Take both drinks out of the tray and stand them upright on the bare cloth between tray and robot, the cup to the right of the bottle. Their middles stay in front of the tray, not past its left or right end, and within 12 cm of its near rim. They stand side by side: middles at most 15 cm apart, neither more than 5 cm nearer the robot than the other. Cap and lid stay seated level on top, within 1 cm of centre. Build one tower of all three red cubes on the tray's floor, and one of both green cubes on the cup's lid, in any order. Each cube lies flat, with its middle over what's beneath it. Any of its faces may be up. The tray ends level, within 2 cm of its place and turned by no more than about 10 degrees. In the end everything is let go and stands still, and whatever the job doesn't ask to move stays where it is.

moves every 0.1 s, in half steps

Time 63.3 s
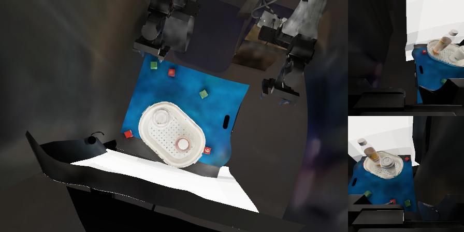C583 R475827344478571434406501533073 L592824301476567430405499532074

R505502491494500503500 L480516486497506498500
R509506480485500506500 L458534472496512495500
R514516471482498508500 L435542465492518498500
R518534469483496506500 L420558462496522500500
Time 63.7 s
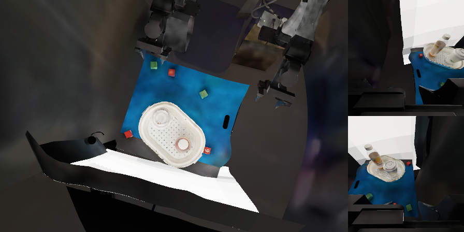C583 R477826341478565427405501530073 L585823297470562428407499537074

R514542467486498504500 L419568464497522501500
R512556459486498504500 L420566462495522502500
R511564451486498504500 L419562461492524502500
R512574450489498503500 L416558462492526502500
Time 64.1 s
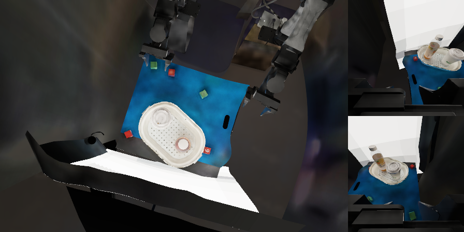C583 R480832335479558422403501526073 L574829291462558427411500546074

R512570450487498502500 L414548461489526503500
R512564450485498503500 L413540458488524505500
R515558453482496504500 L412532457485524506500
R511544465487498502500 L432526466488520505500
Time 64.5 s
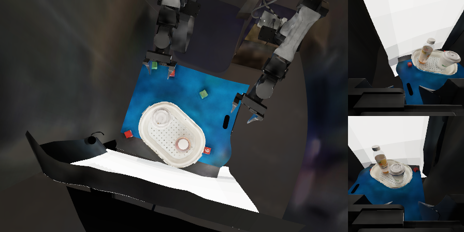C583 R482839328481551416403501522073 L562832285453551428416500554074

R511546465485498503500 L429528467490522506500
R513548461485498503500 L424528464488522505500
R516560459485496503500 L414536461488524505500
R522566457485492503500 L406542463490528506500
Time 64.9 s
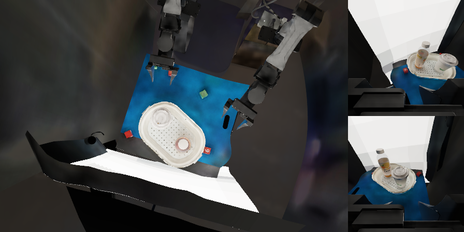C583 R485843322483542411402501519073 L551835279445545430421500561074

R525562456482490504500 L406542463489528508500
R526556457480488507500 L409536462486528508500
R525550456481488505500 L407534461486526508500
R521544459483490506500 L408534464486526508500
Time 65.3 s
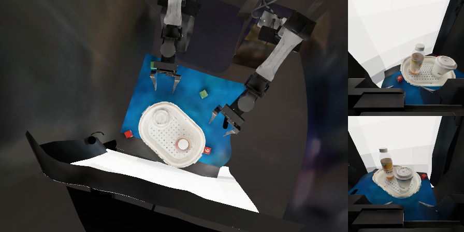C583 R487850314486533407401500515073 L539839273436539434428500569074

R515540465485492506500 L413534467489524508500
R515534478489492503500 L434534479493520505500
R511528481495494502500 L445534483496516503500
R508524482 L452534487497514501500
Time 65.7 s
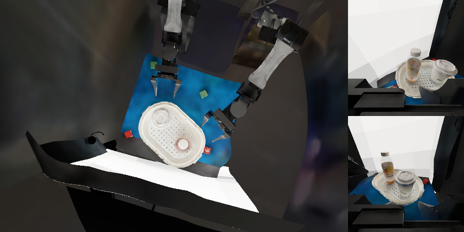C583 R488851309486525404401500514073 L530841268430533437433500574074

R506526481500496500500 L455536486498512499500
R506522478 L459542491501510498500
R506516478 L466546495503508495500
R505514482 L473546499505508496500
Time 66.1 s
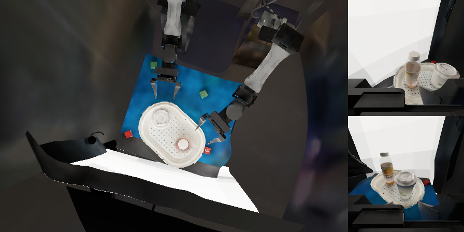C583 R487851306486524404401500514073 L525841266428530438435501576074

R505520487 L478546499506506494500
R504528489505498498500 L478546499506504494500
R503536490508498498500 L476548498506504494500
R502536492508498498500 L476552498508502493500
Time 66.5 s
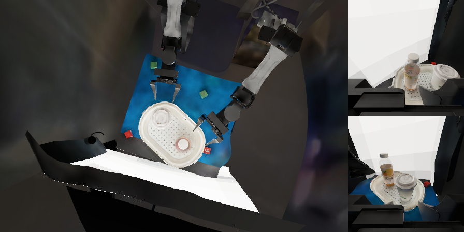C583 R487850304486523404401500514073 L522841265427529438436501577074

R503532495508500498500 L480554498508502493500
R504530497506498497500 L488552500509502492500
R504530497505498498500 L494554503509500492500
R503530499508498498500 L495554504509500492500
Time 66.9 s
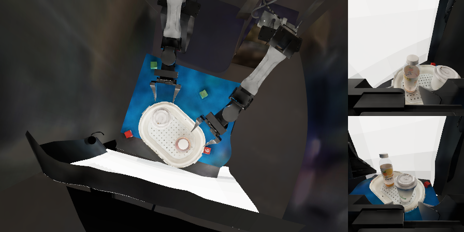C583 R487851304486523404401500514073 L521840264426528438436501577074

R503530499508498498500 L497556505509500492500
R503530499508498498500 L495556504511502492500
R504532500508498498500 L495556504511502492500
R506532501508498498500 L495554504509502492500
R504532500508498498500 L497556505509500492500
R503532502508498498500 L497556505509500492500
R503534502508498498500 L497556505509500492500
R503532502508498498500 L497556505509500492500
R503534502508498498500 L497554505511502492500
R503534502508498498500 L497556505511502492500
R506532501508498498500 L497556505509502492500
R506532501508498498500 L497554505509500492500
R503532502508498498500 L497556505509500492500
R503532502508498498500 L497556505509500492500
R500500500500500500500 L500500500500500500500
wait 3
R499524490505500498500 L487530499505506498500
R497546480509500496500 L472556500510514499500
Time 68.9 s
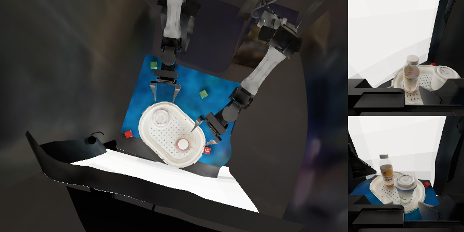C583 R487850303486522403401500514073 L520840264426527439436501577074

R498558476512502495500 L465570501511516497500
R492570473515504494500 L461588501514520496500
R487570470514506496500 L460594502516520495500
R487560463511506497500 L456584500512522495500
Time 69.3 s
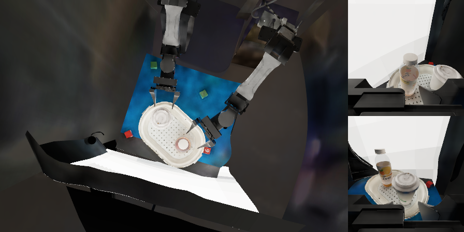C583 R486856297486525404401500514073 L515846262422528445442499581074

R489556459511506497500 L455572498506524497500
R488554464509506496500 L457566499504524497500
R489554466508506498500 L457570499504524497500
R490556474509504496500 L462576502506522494500
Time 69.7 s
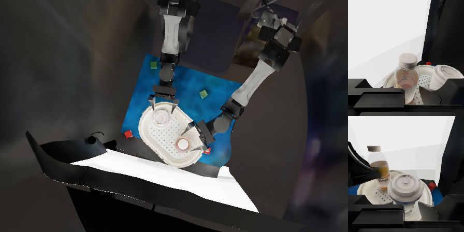C583 R485859290486526404401500515073 L509849260416526452449498586074

R490554476509504496500 L466578504507522492500
R492546482508504498500 L471574507507520492500
R494542485508504498500 L474574509508518493500
R497542494508504498500 L480574512509516492500
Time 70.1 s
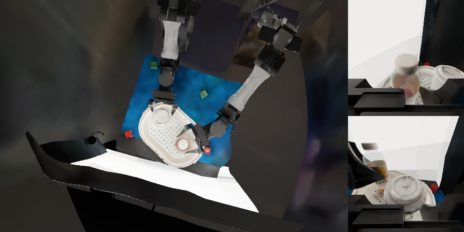C583 R484861286486526404401500515073 L504851258413524457455499590074

R496542500508504498500 L484576512510514490500
R501526503505502498500 L490572513510512490500
R502508501503498499500 L494570515511510488500
R502504501 L498568515511508488500
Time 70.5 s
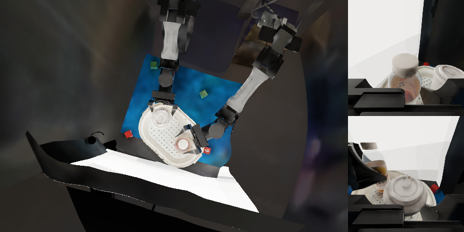C583 R484861286486526404401500515073 L502852258412523460458499591074

R501506503 L500556512509504492500
R503506502 L501548510509504492500
R503506502 L501540510508502493500
R501506503 L501536507506502494500
R501506503 L501530507506500494500
R501506503 L502524505505500496500
R503506502 L502518505
R503506502 L503512504504500497500
R503506502 L501512503
R501506503 L501512503
R501506503 L501512503
R501506503 L501512503
R503506502 L501512503
R503506502 L501512503
R502506501 L501512503
R501506503 L501512503
R501506503 L501512503
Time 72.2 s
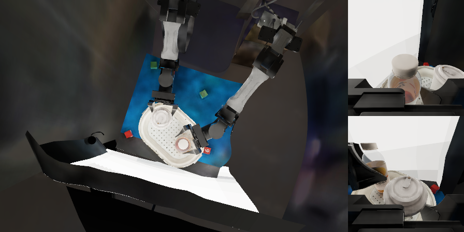C583 R484861286486525404401500515073 L502852258411524460459499591074

R501508503 L501512503
R501508503 L501508503
R503508504 L501508503
R503508502 L501506503
R503508504 L499506502
R501508503 L499506502
R501508503 L499506502
R503508504 L499506502
R503508504 L499506502
R503508504 L499506502
R501508503 L499506502
R501508503 L499506502
R503508504 L499506502
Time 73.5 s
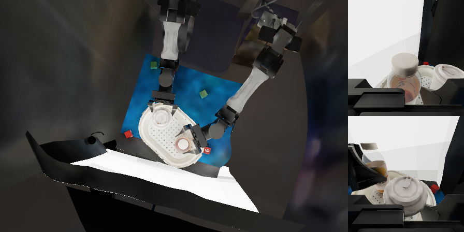C583 R484861286486525404401500515073 L502852258412524460459498591074

R502504501502500501470 L500504500500500500468
R500502500500500500470 L500502500500500500468
R497502501500500500477 L500502500500500500480
R497502501500500500478 L500502500500500500482
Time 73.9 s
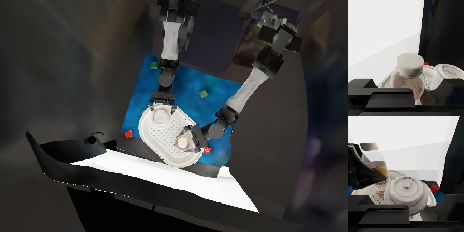C583 R484861286486525404401500515066 L502852258412525460458498591060

R500502500500500500479 L500502500500500500483
R500502500500500500479 L500502500500500500483
R500472504 L503456504497500501490
R500444509503500504490 L506412506493500501490
R503416511 L508378507493500501490
R505394507 L507346508492500502490
R502422505 L504348505487500507490
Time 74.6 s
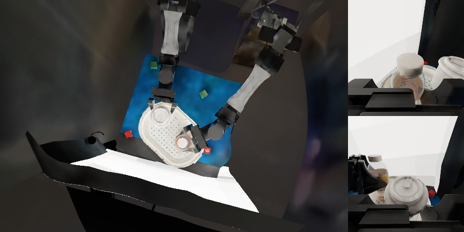C583 R484847286486523404401500515065 L503848259413530461458496591060

R515466531508500498490 L521348519484496512490
R529508558519500495490 L541364537486492513490
R546522574522498494490 L564392550490488510490
R555520577518496496490 L574410548490484510490
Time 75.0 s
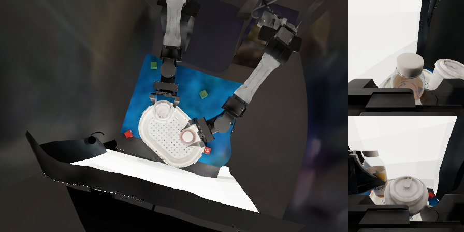C583 R489840291488524404401500512065 L509836266414529459456496590060

R545518562514498496490 L563420531487484511490
R543522559511498497490 L561426530484484512490
R543524563511498497490 L561426534483484513490
R537530560513498498490 L555428533483486513490
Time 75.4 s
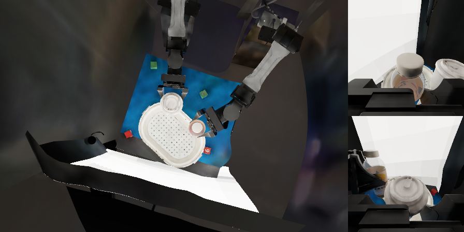C583 R497839299493525404400501508065 L518835274417531455451496587060

R540518555505498498490 L551424540482486515490
R542510551498498499490 L547424547481486517490
R535512547 L542432544482488515490
R538518547498498499490 L543444545482486515490
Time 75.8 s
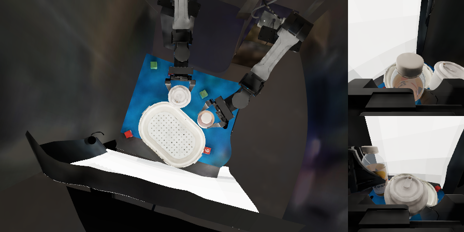C583 R504840306497526404400501503065 L526833282419530450446497584060

R538522547497496498490 L546456544482484515490
R531526543 L545464539485484514490
R518550529503496499490 L535476527485484514490
R506568515506496501490 L524480514484484516490
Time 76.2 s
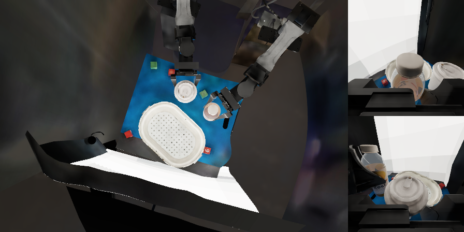C583 R510843311501526403400501499065 L533837290422530445441497581060

R499590511510494503490 L523492515484482516490
R500594509512492502490 L518486513485486514490
R502592508510492503490 L512494502486488513490
R503574504503492502490 L506502494487490511490
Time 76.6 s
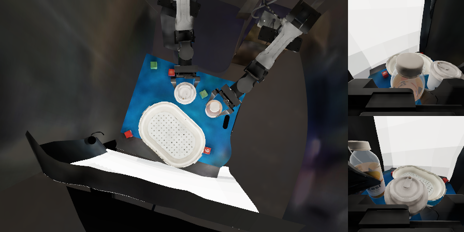C583 R510854312502530405400500498065 L536845293426532441437497578060

R504562500499492502490 L503514490488490509490
R503554502499492502490 L502524492492492507490
R502548505499494502490 L499538493494494506490
R499544506 L501540494494496506490
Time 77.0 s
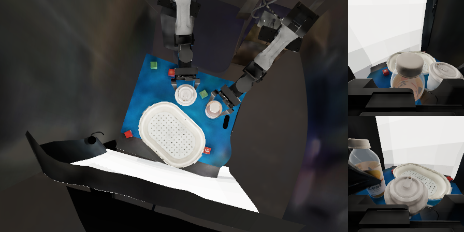C583 R510859311504529404400500496065 L536851293428531439435498576060

R500544509 L501532494494496506490
R499542511 L499516493493496508490
R502520505498496499490 L497484489490496510490
R504496497494496499490 L498466487488498509490
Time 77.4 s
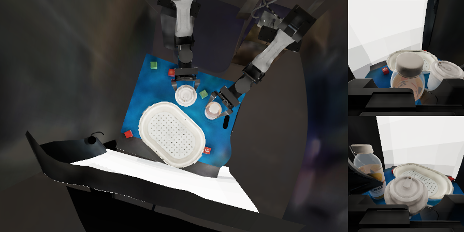C583 R511860310505527404400500495065 L536853292428530438434498575060

R504496497 L499468490489498508490
L499470490489498508490
R502504501 L499470490491498508490
R502504501 L498470492491498508490
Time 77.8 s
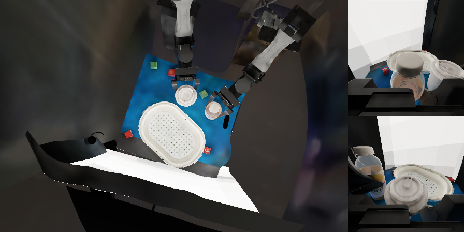C583 R511859310505526404400500495065 L536853292428530438434498575060

R502504501 L499470490491498508490
R501506503 L499470490489498508490
R500510504 L499470490489498508490
R500512504 L498470492489498508490
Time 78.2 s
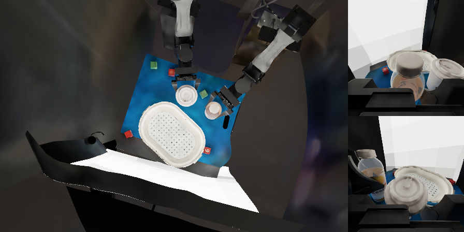C583 R511858309506524403400501494065 L536853292428530438434498575060

R499516506 L498470492491498508490
R499516506 L499470490491498508490
R499516506 L498470492491498508490
R498518508 L498468492489498508490
R498518508 L498470492489498508490
R499518506 L499470490489498508490
R498518508 L498470492491498508490
R499536511507500499490 L499500497496500503490
R499554513509500500490 L500530500505500496490
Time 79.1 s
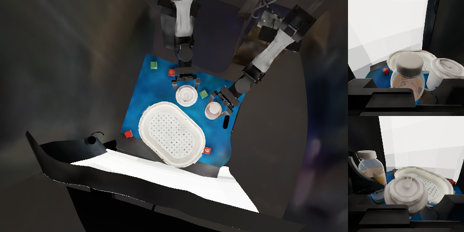C583 R511858309507523403400501493065 L536854292428530437434498575060

R498558515512500500490 L500534500506500494490
R497558517512500500490 L500532500506500494515
R498546515509500500490 L501530503506500494515
R498536512 L503516504504500497513
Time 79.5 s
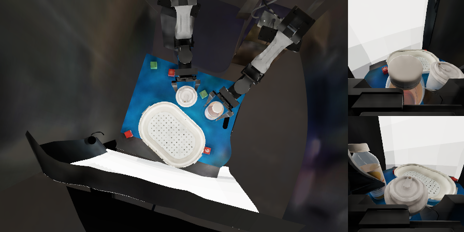C583 R511862309507524403400501493065 L536855292428531438434498575075

R498540515507500499490 L503494502500500500500
R498540515509500500514 L502488501
R498540515511500501509 L502488501
R497540517512500500508 L502490501
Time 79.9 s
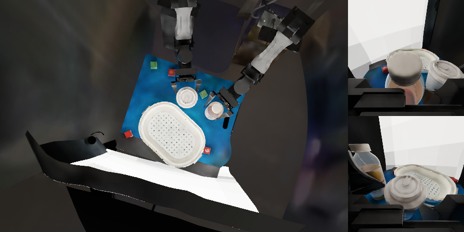C583 R511862309507523403400501493074 L536856292428531438434498575073

R497538517512500500500 L502488501
R497536517512502500500 L502488501
R497536517511502501500 L502488501
R497518510506502501500 L523480515495502502500
R499498502502502501500 L543472529492504502500
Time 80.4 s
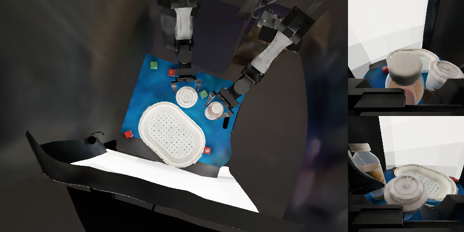C583 R511862309507523403400501493074 L536855293428531438434498575073

L565478548494502499500
L573486557497502496500
L570498555501502494500
R491502532506504501500 L568492527501514494500
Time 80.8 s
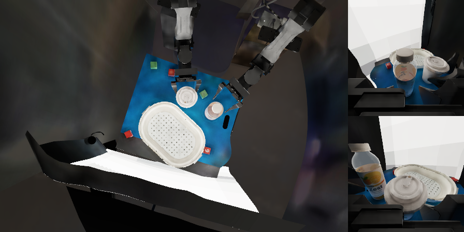C583 R511862309507523403400501493074 L546851301428530438434499575073

R484506560510506503500 L566482496500524496500
R484510565511506504500 L554482487497524496500
R485516576512506502500 L533504482503530495500
R484518585514506503500 L511518476506540494500
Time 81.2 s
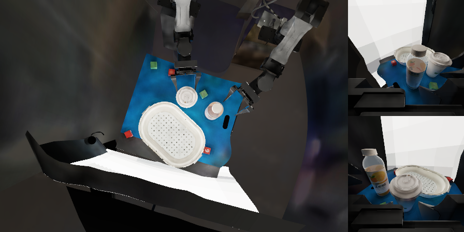C583 R511859317507522403400501493074 L555850297424533443440499580073

R484518597514506503500 L505528466508542493500
R477514597522512501500 L510538453509544492487
R469516595533516498500 L507538458509546492487
R470526582538516498500 L501524470507542495500
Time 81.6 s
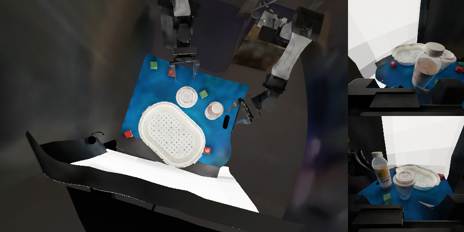C583 R509853329505524403400501495074 L557854286417537458454497589059

R463528573548520497500 L491520467505546496500
R455534567558522498500 L485522462507550495500
R452530569563524499478 L465530457507552495500
R451522571563524499478 L451536468508554493500
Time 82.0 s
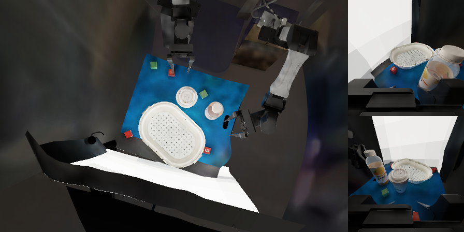C583 R504849335498539408400502503052 L552854275411539476473498596060

R463536566554520498491 L461536496508544493500
R467558571559518497509 L453538501511540492500
R470566573561518498500 L443540503511538492500
R472554562554516498500 L440538496508534493500
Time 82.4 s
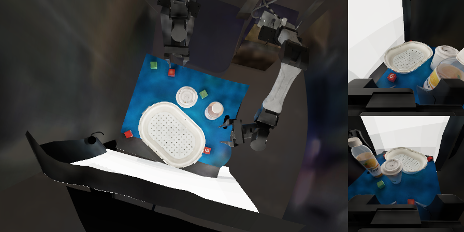C583 R500852342493558419400502510052 L543856269410542493491498600060

R472554549550514496500 L450550490508526493500
R475558541547512494500 L466556488510518494500
R480554535540510495500 L478552485507512495500
R489552519527504497500 L487552486507506495500
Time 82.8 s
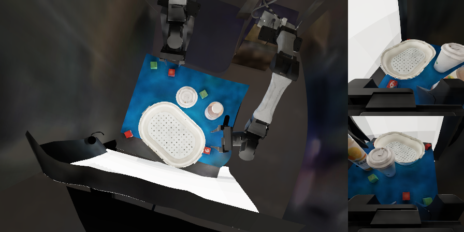C583 R496858346490571431401500515052 L537862265411545500499497600060

R494546503515500497500 L491546488506502497500
R493542496510500499500 L490540485
R497526494 L494524490501502498500
R500512496500498500500 L497510496500500500500
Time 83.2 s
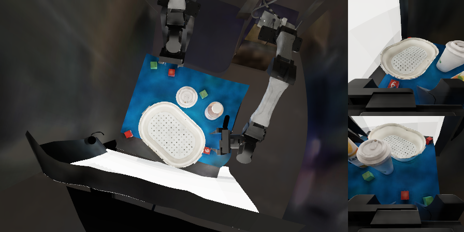C583 R495862346489574434401500516052 L536864263411545501499496600060

R501508498 L498500499
R501508498 L499496497497500501500
R502506501500498500500 L499490497
R502504501 L499484497495500502500
R500504500 L497480496495500502500
L499480497495500502500
L499480497495500502500
L499480497495500502500
L499480497495500502500
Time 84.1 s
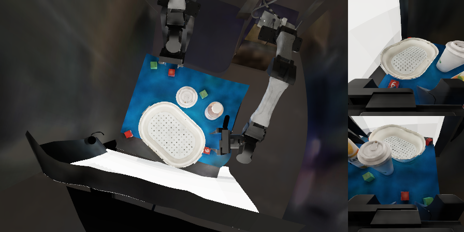C583 R495861345490574434401500516052 L536864263411545501499496600060

L499480497495500502500
L499482497495500502500
R502504501 L499482497
R501504503 L499482497
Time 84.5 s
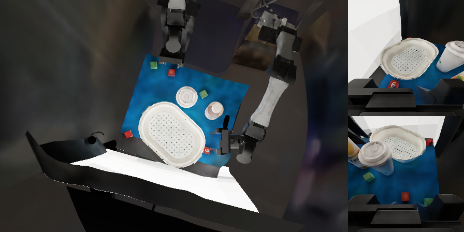C583 R495861345490574433401500515052 L535864263411545501499496600060

R501506503 L499484497
R501506503 L499484497
R501506503 L499484497
R501506503 L499484497
R501506503 L499486497
R500506504 L499490497
R501506503 L499496497
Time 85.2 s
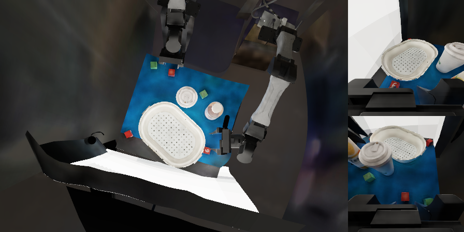C583 R495861345490573433401500515052 L535862263411545501499497600060

R501506503
R501506503
R499528497 L494526485498502499500
R499550493507500499500 L491552472499502497500
R498548495507500499500 L490554474
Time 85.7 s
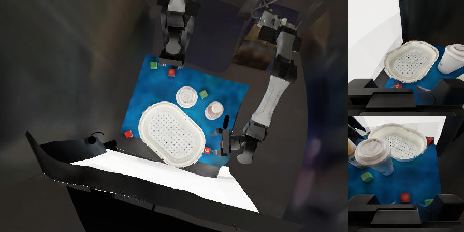C583 R495865344490575434401500515052 L534859260410543499500502600060

R499544493 L490578474507502495500
R499532486 L490598476514502492500
R497532480 L488600473513502493500
R497534485 L491598479513502493500
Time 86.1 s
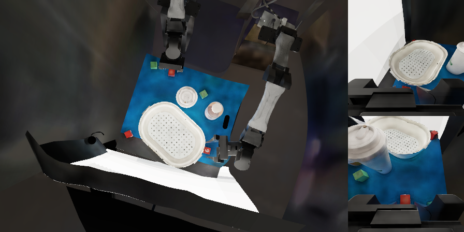C583 R495871342490576436401500515052 L531863254410543498500505600060

R498528487 L497598494515502494500
R498522487 L500602500515502494500
R498514492 L504596509516502493500
R499510497 L505588512516502493500
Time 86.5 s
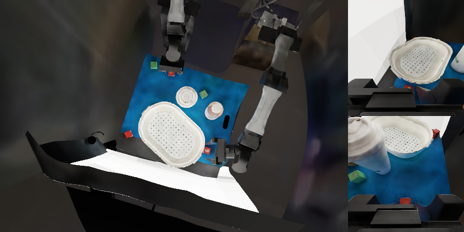C583 R495873341490575435401500515052 L531868252410544499501503600060

R500506500501500498460 L504574509515502494500
R501508503503500499460 L504566509512502495500
R500508504503500499469 L504564509511502497500
R500508504504500500483 L505566512512502495500
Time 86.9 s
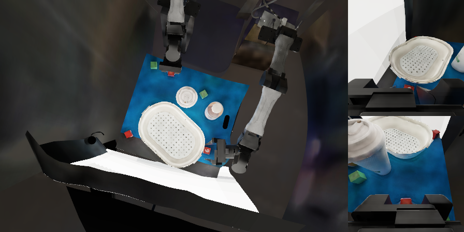C583 R495873340490575434401501515025 L531869252410544499501503600060

R500508504504500500484 L505566512512502495500
R500508504504500500484 L505566512512502495500
R498498499500500500490 L503542511511500497500
R498486495497500501490 L502518508510498499500
R498486495 L502516508510498499500
R498488495 L502518508510498499500
R498458495 L502518508510498499500
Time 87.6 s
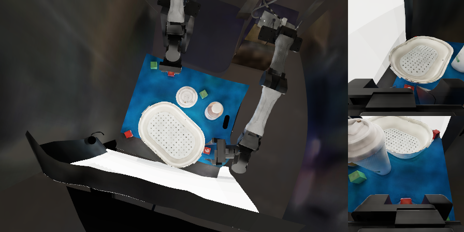C583 R495873340491575434401500515025 L531869252410544499501503600060

R498428492 L502518508508498498500
R498426492 L502518508508498498500
R488426468500498500490 L502518508508498498500
R477444455512496500490 L502518508508498498500
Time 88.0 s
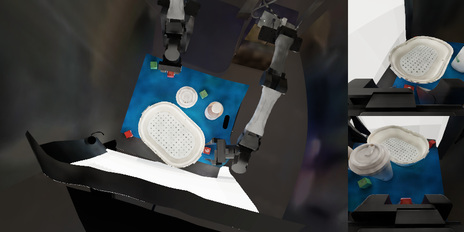C583 R494864336490573432401501515025 L531869252410544499501502600060

R472458440515494497490 L502518508508498498500
R472468436515492497490 L502518508508498498500
R479478447515492497490 L503514506507500499500
R487484446514492499490 L501508503
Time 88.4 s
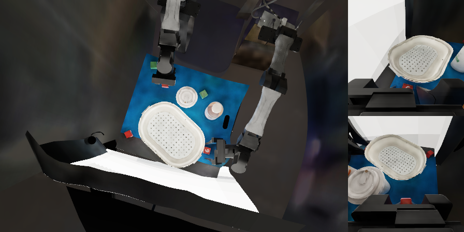C583 R488858323492575434401500513024 L531870253410544500500500600060

R489484439513492498490 L502506501
R490486437510492499490 L502506501
R497490432510492499490 L502504501
R504494431510492499490 L502504501
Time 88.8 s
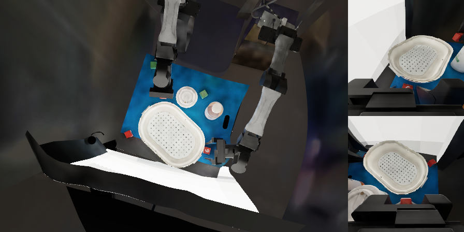C583 R486855310494576435400500509024 L531870253410544500500500600060

R513498427510490499490 L502506501
R516504426508494498490 L502506501
R518510427508498498490 L502506501
R522514432508502498490 L500504500
